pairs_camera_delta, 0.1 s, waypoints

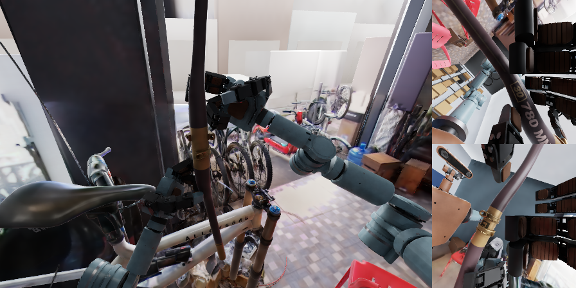R -12 -97 386, -51 39 -76, 86 20 -47, 70, tips -74 -66 114, -91 -147 119, -67 -158 116, -14 -82 62, 5 -92 53. L -23 101 439, 93 15 -32, 34 -68 65, 28, tips -72 79 103, -75 123 111, -47 120 105, -12 82 60, 8 92 53. Base. Head -15 25. Camera 1697, -1 -90 -44

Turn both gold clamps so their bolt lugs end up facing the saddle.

R: position x=-4 y=+2 z=-6 rotation rx=-0.7 ry=-0.4 rz=-0.1 grip=+2 thumb thumb_x=+1 thumb_y=+0 thumb_z=+0 index index_x=+1 index_y=+1 index_z=+0 middle middle_x=+1 middle_y=+1 middle_z=+0 little little_x=+0 little_y=+0 little_z=-1 | L: position x=+0 y=+0 z=+0 rotation rx=-0.5 ry=-0.2 rz=+0.3 grip=-28 thumb thumb_x=-1 thumb_y=+1 thumb_z=+0 index index_x=+0 index_y=+1 index_z=+0 middle middle_x=+0 middle_y=+0 middle_z=+0 ring ring_x=+0 ring_y=+0 ring_z=-1 little little_x=+0 little_y=+0 little_z=+0 | base forward=+0 left=+0 turn_left=+0.0 | head pan=+0.0 tilt=+0.7
